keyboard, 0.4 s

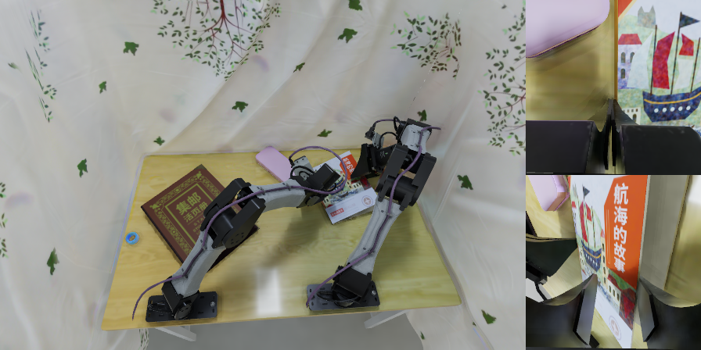R 307 845 568, -68 71 18, 73 65 22, 44. L 161 891 521, 15 75 65, 89 -39 24, 0. Camera 908, -2 83 56, 100 3 0

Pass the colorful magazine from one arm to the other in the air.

R> a1 r1
